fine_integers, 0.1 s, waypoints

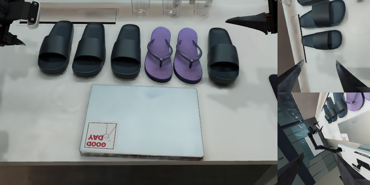R 357 -169 364, 21 89 -41, -41 -30 -86, 87. L 527 342 145, 35 -27 -90, -92 7 -38, 87. Camera -119 12 674, 62 -1 -79, 0 -100 1
35744,-16884,36424,-19147,5637,629,8681,52726,34221,14482,-19638,22348,-6794,8679

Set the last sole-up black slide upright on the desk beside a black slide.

done
